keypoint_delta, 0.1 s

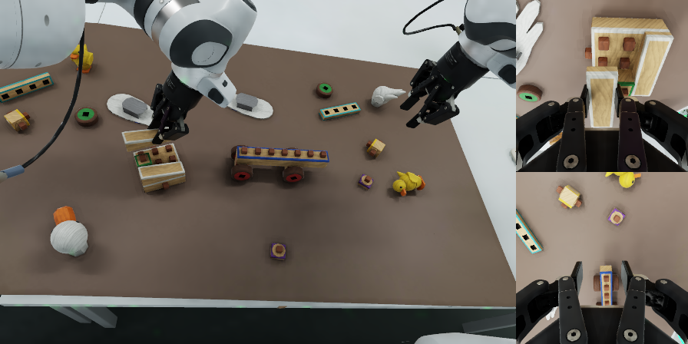R 407 483 480, -18 98 -1, 2 -1 -100, 47. L -126 615 461, -45 87 -22, 43 0 -90, 31. Camera 714, 14 84 53, 99 -16 0

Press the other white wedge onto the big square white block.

R500500500 L509505503484500534512499478
